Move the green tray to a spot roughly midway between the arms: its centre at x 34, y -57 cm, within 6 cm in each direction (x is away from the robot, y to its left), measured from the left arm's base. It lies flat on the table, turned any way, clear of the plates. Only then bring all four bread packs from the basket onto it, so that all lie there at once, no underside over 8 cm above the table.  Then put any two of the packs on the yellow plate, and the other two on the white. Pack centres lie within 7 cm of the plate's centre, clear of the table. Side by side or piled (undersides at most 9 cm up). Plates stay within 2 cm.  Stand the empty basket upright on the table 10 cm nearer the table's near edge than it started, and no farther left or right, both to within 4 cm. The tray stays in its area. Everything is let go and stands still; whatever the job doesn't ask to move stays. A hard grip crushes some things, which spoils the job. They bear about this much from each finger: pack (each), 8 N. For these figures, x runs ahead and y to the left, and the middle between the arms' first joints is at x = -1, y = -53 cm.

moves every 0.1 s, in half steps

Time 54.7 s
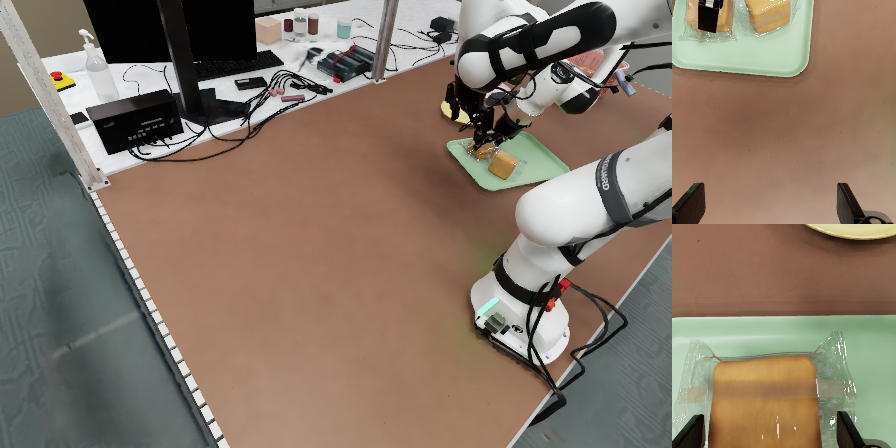C548 R650687516488593534594499535088e751568548 L600633456528595513543500410089e626522345

R540392476
R553394499498496501500
R564408523498492501500
R586436564496488500500
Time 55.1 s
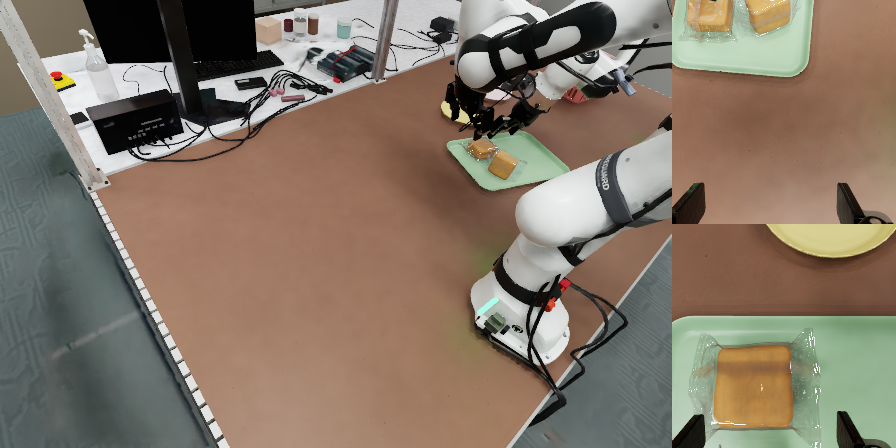C548 R657671514488593534593499537088e759556550 L600633456528595513543500410089e626522345

R599460593491484499500
R614472611487480500500
R626476619485478501500e644392538
R637474619485476501500e656390512
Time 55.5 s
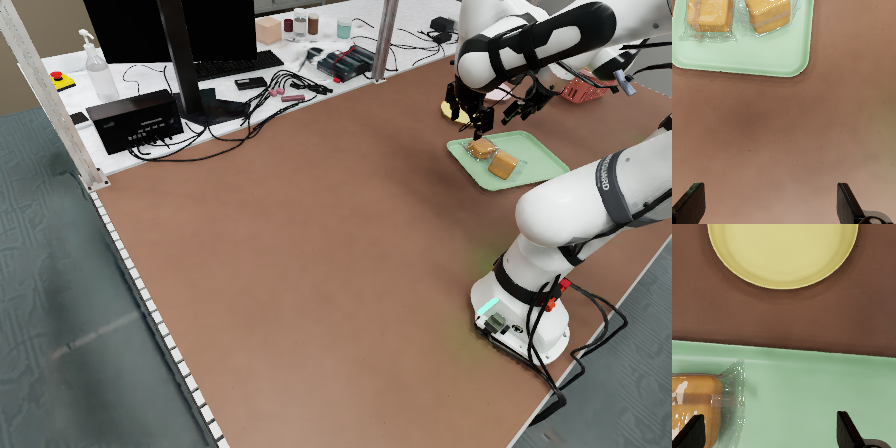C548 R672667531488596527590499544088e775544559 L600633456528595513543500410089e626522345

R641468618488476502500
R640464616491474504500
R634462612493476505500
R597470581498482505500
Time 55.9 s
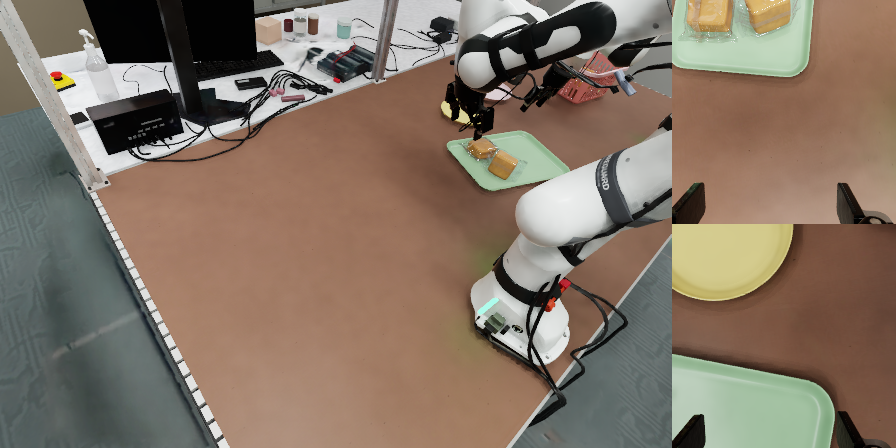C548 R693664549488598516585502553088e795531557 L600633456528595513543500410089e626522345

R567470560501486508500e576446401
R551478545503486507500e554462416
R530482534503488507500
R538486550502486506500
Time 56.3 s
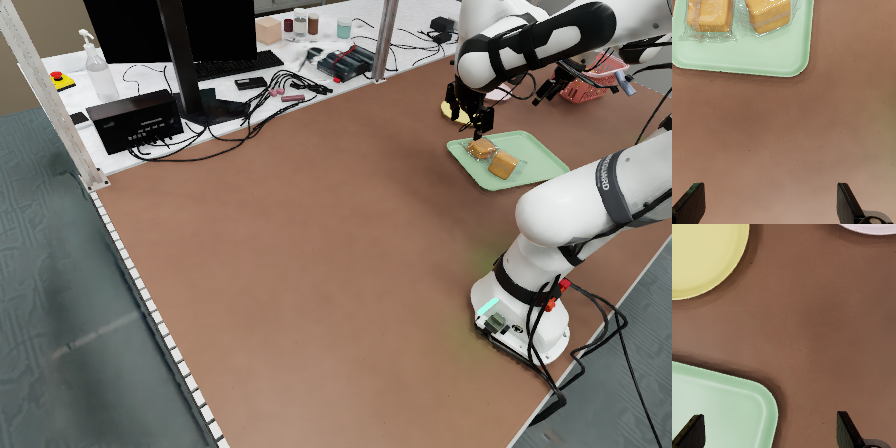C548 R705663557488598516582500557088e805525549 L600633456528595513543500410089e626522345

R531480548498486507500
R549468569491482510489e610516604
R565456589485478512489
R580444600480476514492
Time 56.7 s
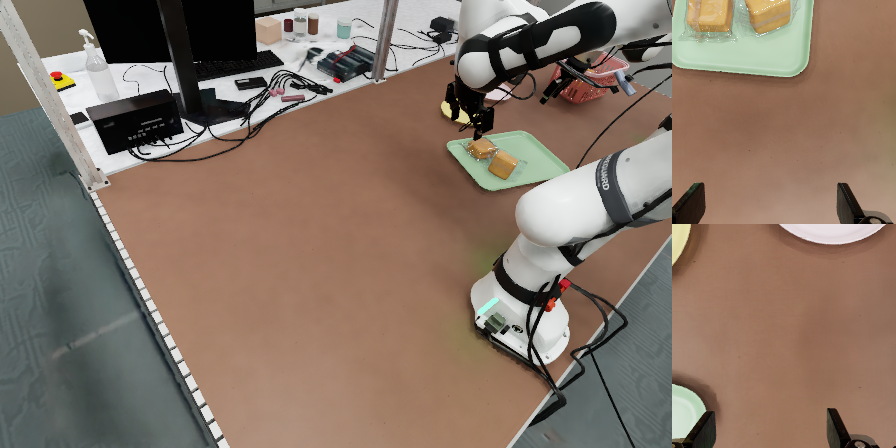C548 R719665570493598517578495562077e815525554 L600633456528595513543500410089e626522345

R586434602476474515500
R585426601475474518500
R584424603477474519500
R583424608480474520500
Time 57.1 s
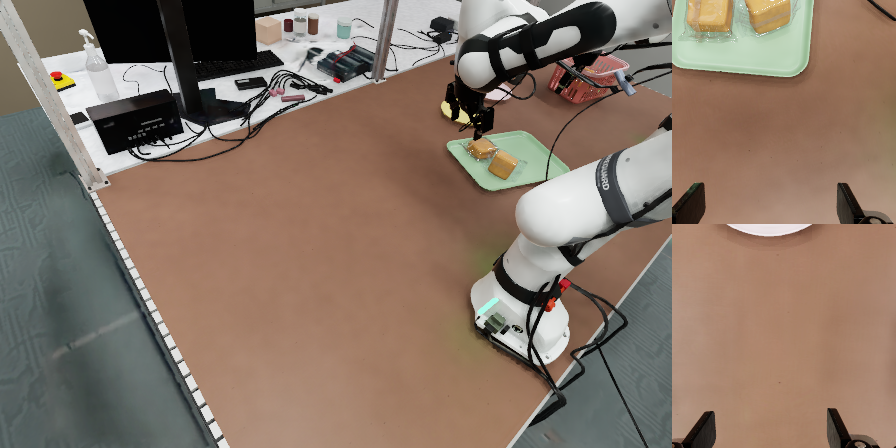C548 R736662585494600507572499569077e838531567 L600633456528595513543500410089e626522345

R585424613484474519500
R588428621488474519500
R590430631490476519500
R594432642491478516500
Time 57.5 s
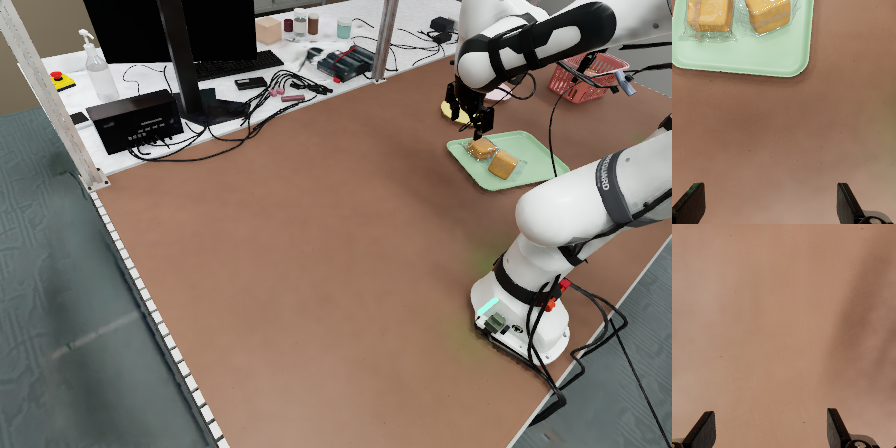C548 R757657602493600495561508579077e863543568 L600633456528595513543500410089e626522345

R596434648491478516500
R599436651492478514500e589580498
R600438653492480514500
R602440652492482512500
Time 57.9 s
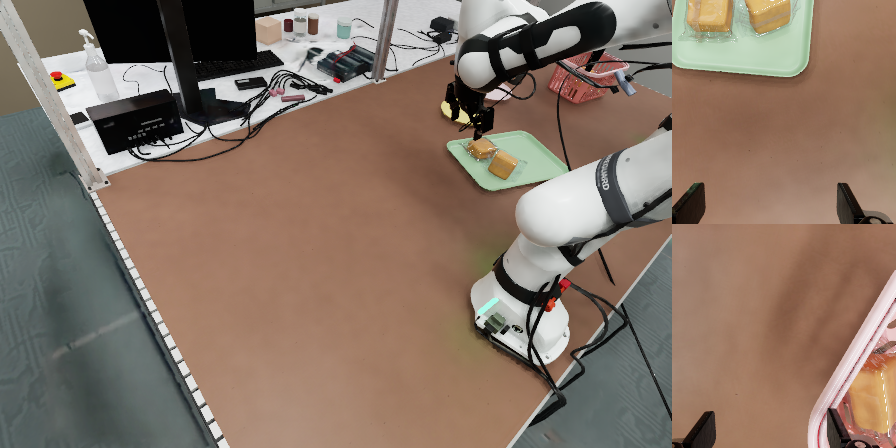C548 R775653620494599487551514585077e874551567 L600633456528595513543500410089e626522345

R605442653492482512500
R594454642493484511500
R582466632495484510500
R552500609497490510500
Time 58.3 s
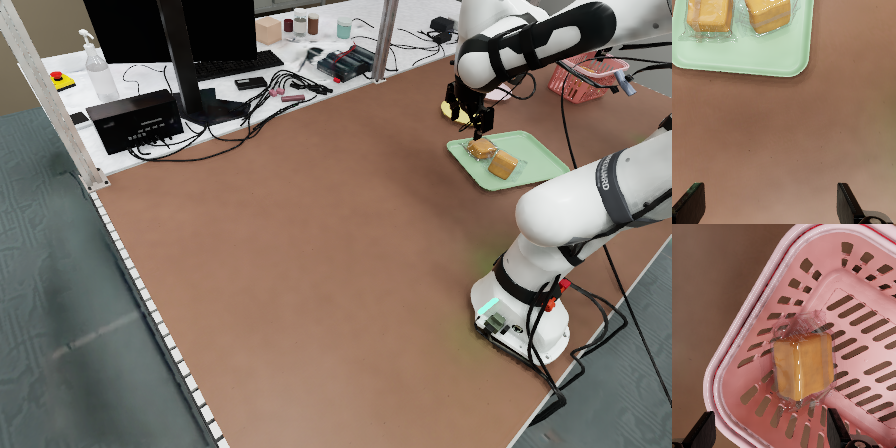C548 R790650634495598481543519588077e878555568 L600633456528595513543500410089e626522345

R527528590499494509500
R507542557501498508500
R499548537505500507500
R496528534508502505500e511526513
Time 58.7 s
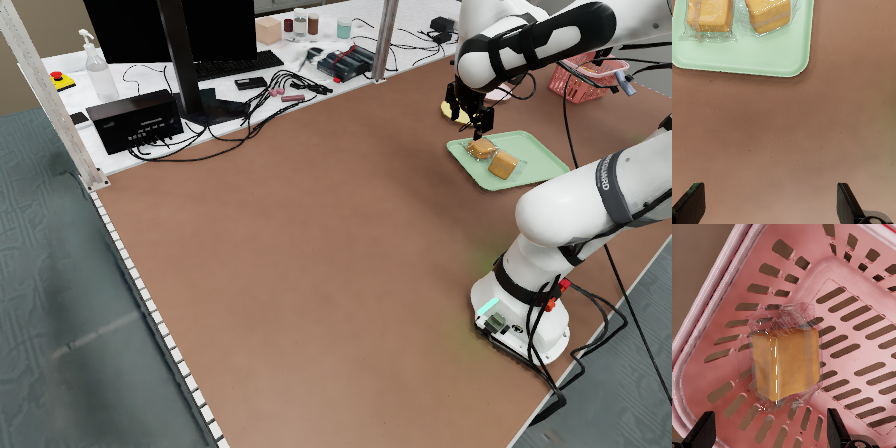C548 R794658638495597476540524588077e877558573 L600633456528595513543500410089e626522345

R493510537511504507500e510518505
R490498542514504508500
R492492546514504508500
R492492546514504508500
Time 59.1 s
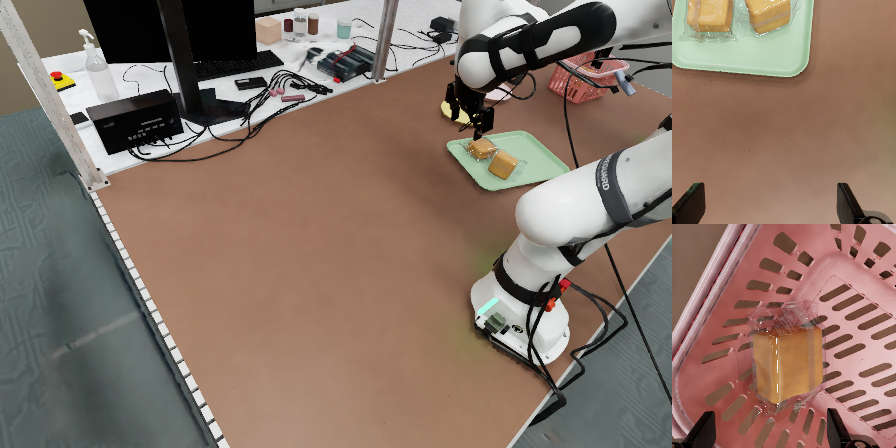C548 R794659637496597475540525588077e877559573 L600633456528595513543500410089e626522345

R492492546514504508500
R495492538511504507500
R497492527507504506500
R499494515504504505500
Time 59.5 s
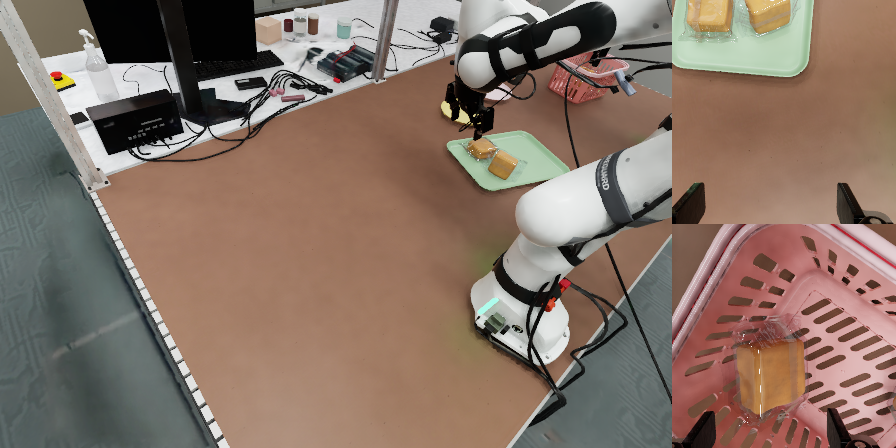C548 R794659642493598480540521589077e877559573 L600633456528595513543500410089e626522345

R498496507
R498496501
R497496499
R499496496
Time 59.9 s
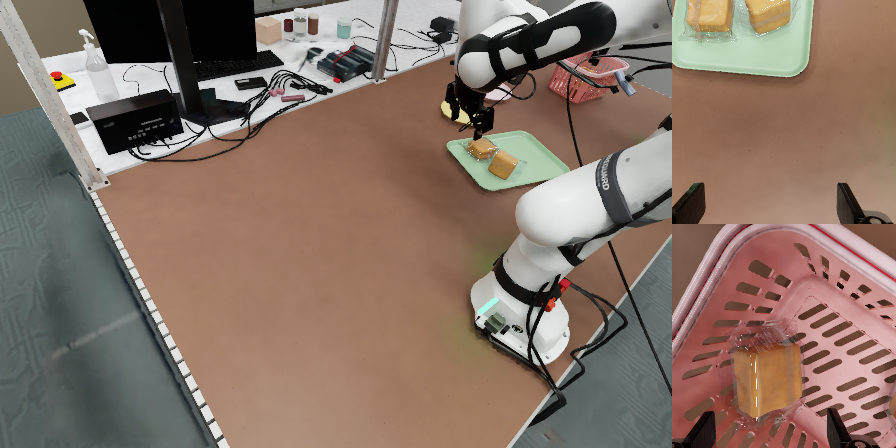C548 R793658643491598481540521589077e879561573 L600633456528595513543500410089e626522345

hold
R503500497
R503500497
R505502496
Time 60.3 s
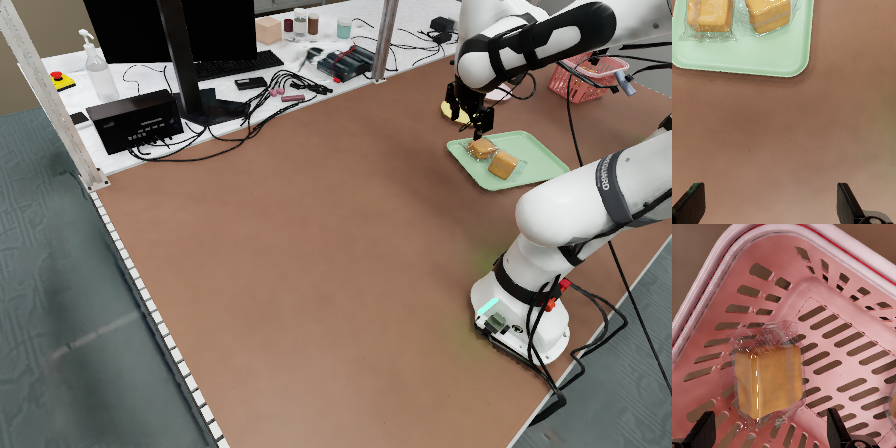C548 R793658643491598481540521589077e879561573 L600633456528595513543500410089e626522345

R505502496
R505502496
R505502496
R496528500
R487554500499496498500
R482574498
R473584495
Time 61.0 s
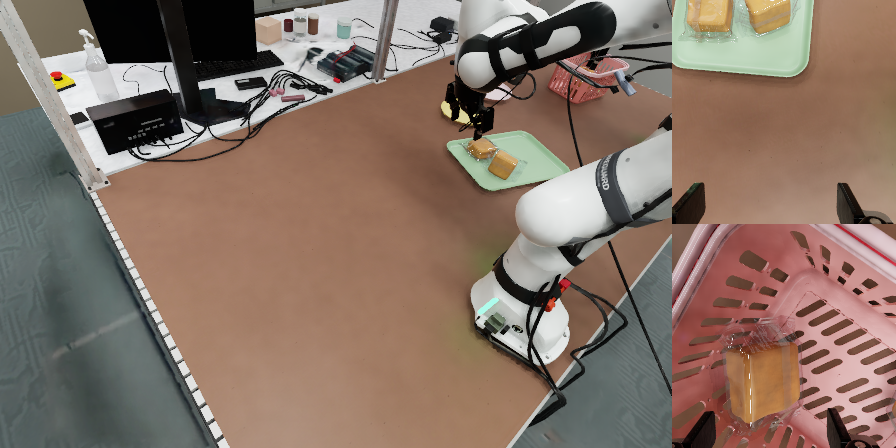C548 R794663643493598481540520589077e878562575 L600633456528595513543500410089e626522345

R472582493
R474578493
R478570491
R478564493
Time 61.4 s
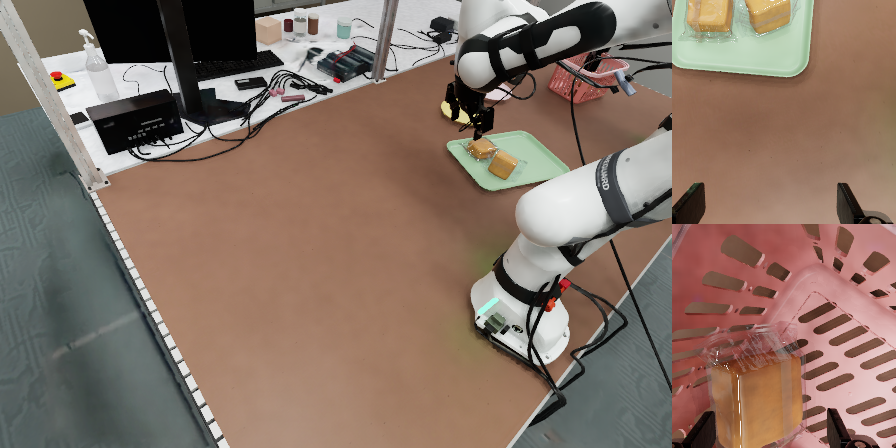C548 R792675641494598481539520590077e877565579 L600633456528595513543500410089e626522345

R489546504e494514517
R497528514e494508513
R503514531
R508506544
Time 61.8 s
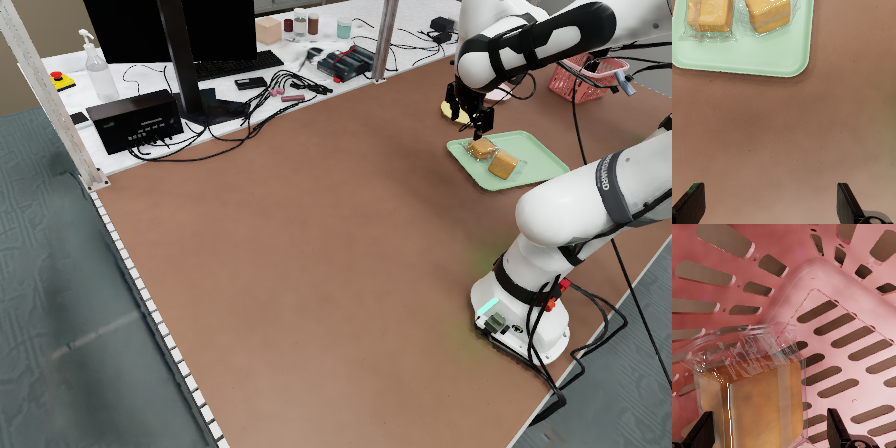C548 R793679641493598480540521589077e877567580 L600633456528595513543500410089e626522345

R512504553
R513506557
R513508557499494503500
R513510557499494503500
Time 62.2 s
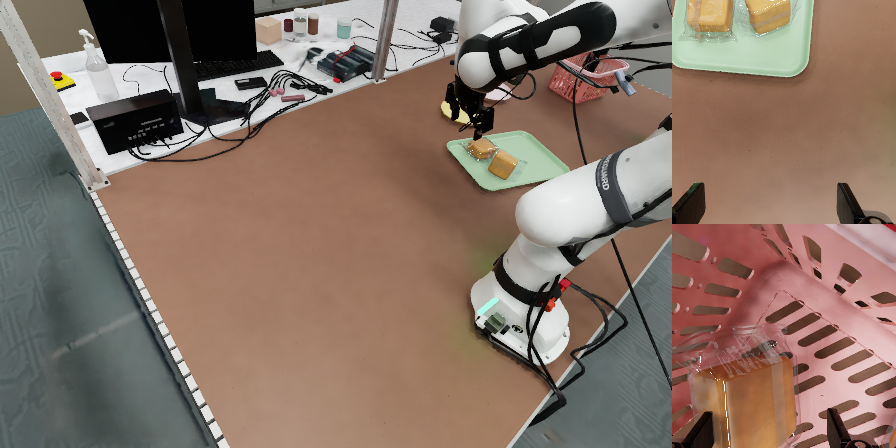C548 R796679648493598483541519589077e877567581 L600633456528595513543500410089e626522345

R510508550497498503500
R507504542496502501500
R503494520497522499500
R499484503500542496500
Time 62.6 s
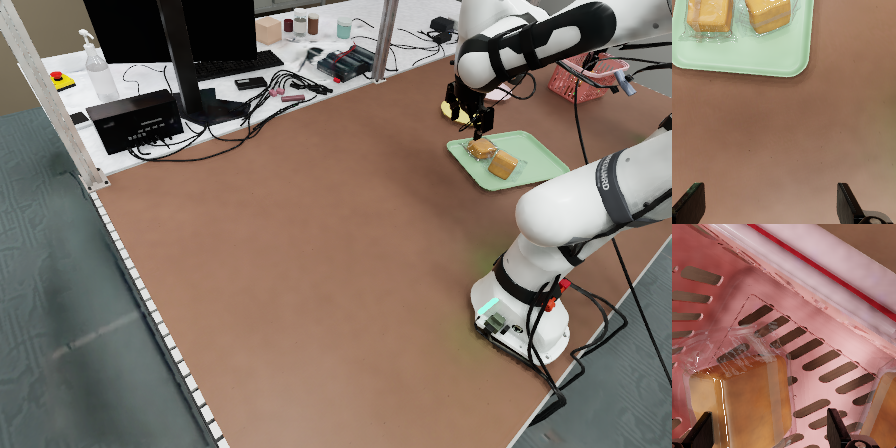C548 R797678653493598484546518587077e876567581 L600633456528595513543500410089e626522345

R494470489504564492500e484442470
R493456481507580491500e478416453
R496448478510588488511
R503444475511592485511
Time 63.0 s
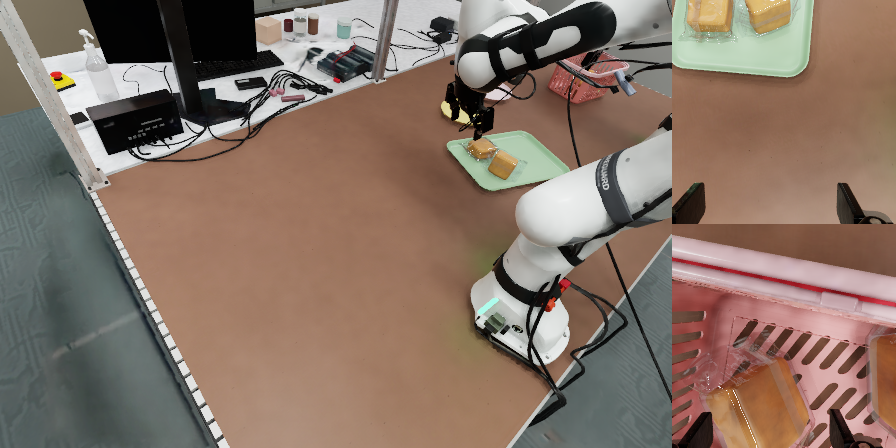C548 R795673652490599490577514563085e876562577 L600633456528595513543500410089e626522345

R507446474511592483508
R508448476510594481500
R509454478510594481500e410374436
R508460482512596481500e394378439
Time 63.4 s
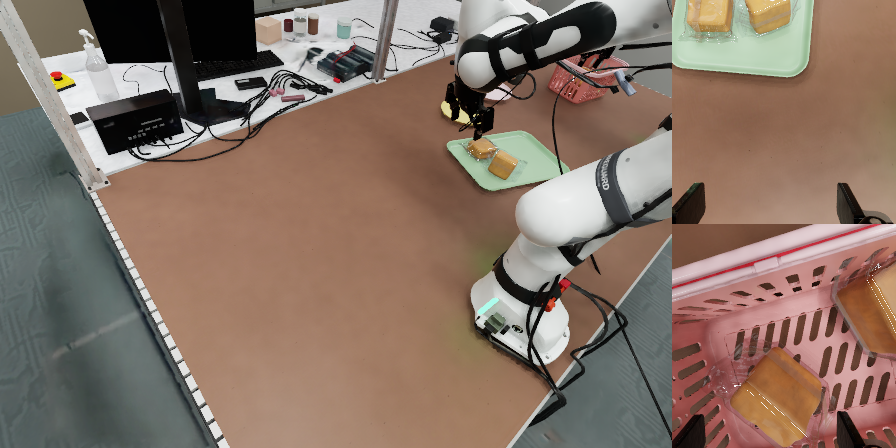C548 R794665650492600499598508521089e871549569 L600633456528595513543500410089e626522345

R510468488511596479500
R514472491513596478500
R512480498511582479500
R513484501510570481500
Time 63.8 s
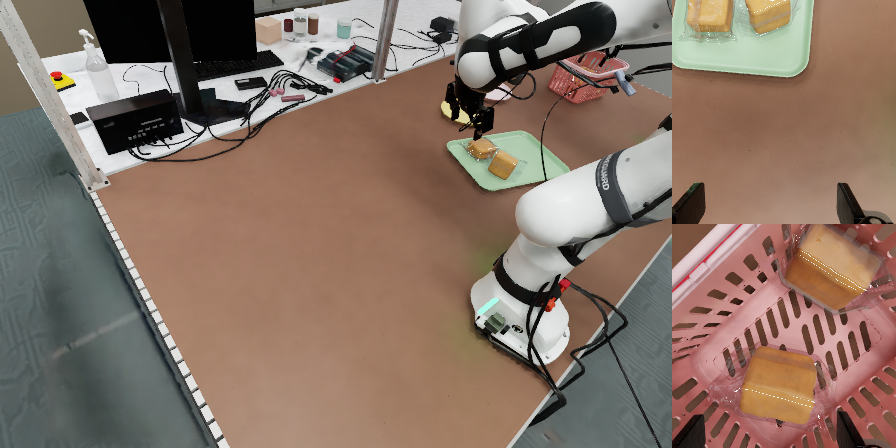C548 R794661648501600504597500476089e860538564 L600633456528595513543500410089e626522345

R511502502508546486500
R510516503506526493500
R503516503503512497500
R500512504502506499500
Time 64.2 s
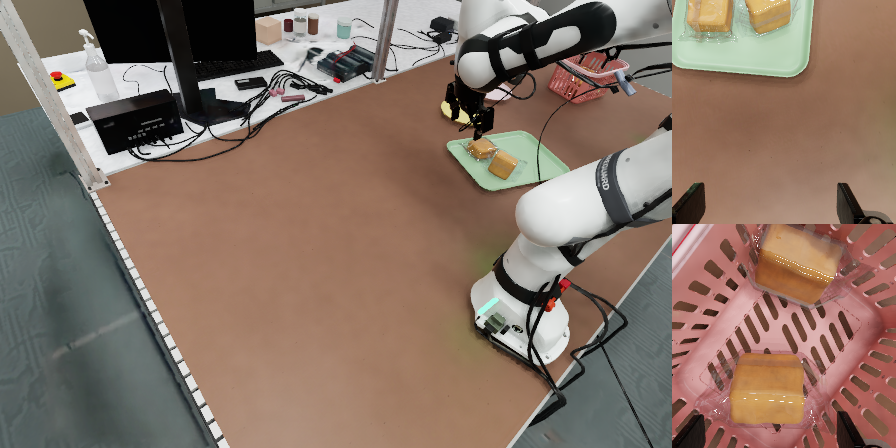C548 R796663647507600505593495463089e853534562 L600633456528595513543500410089e626522345

R496504508
R495500510
R495498510
R495498510
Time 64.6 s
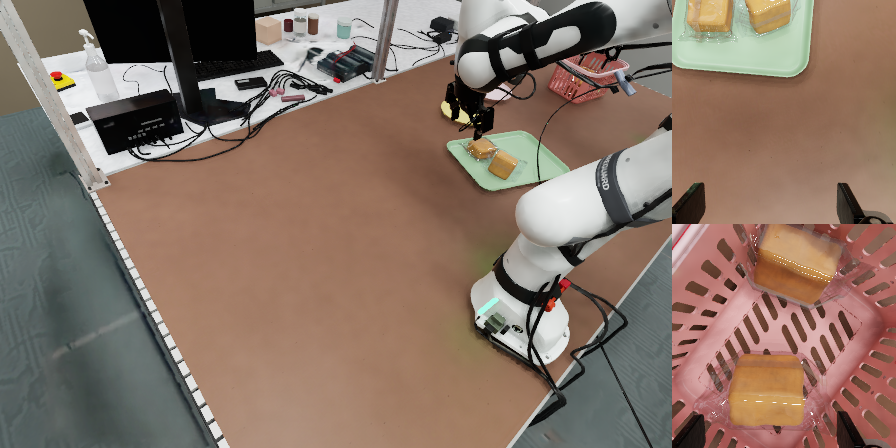C548 R796663647507600506593496463089e853534563 L600633456528595513543500410089e626522345

R496498508
R498498505
R500498504
R501498504
